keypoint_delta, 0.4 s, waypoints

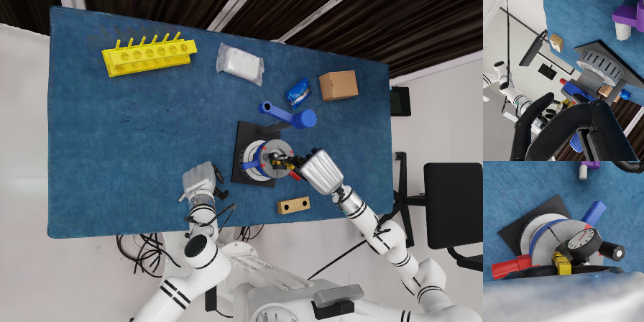R 510 785 50, -34 93 12, -74 -35 58, 12, tips -9 100 112, -28 111 143, -26 72 85, -38 80 64, -56 81 57. L 334 843 -10, 95 29 -6, -12 56 82, 24, tips 23 96 111, 48 122 136, 41 79 83, 54 82 67, 68 86 54. Camera 967, 42 91 6, 91 -42 0

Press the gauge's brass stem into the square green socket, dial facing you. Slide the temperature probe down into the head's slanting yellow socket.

R503495499507504493489495506t499499502i500502501r500500500 L497491497474548510490543501t500500499i500499500
